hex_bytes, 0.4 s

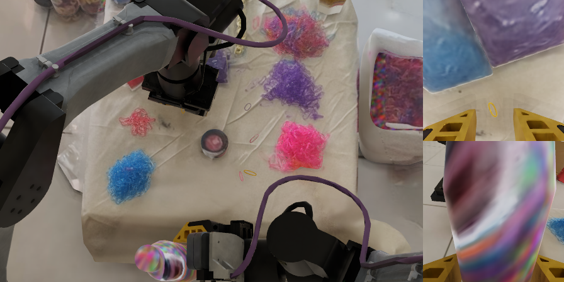R -49 793 92, -95 32 3, 1 -7 100, 47. L -51 834 332, 1 100 1, 95 -1 -32, 26. Camera 1080, -1 95 31, 100 1 0

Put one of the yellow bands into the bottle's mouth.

800800800800800800F647E67F78698267B17FCB92
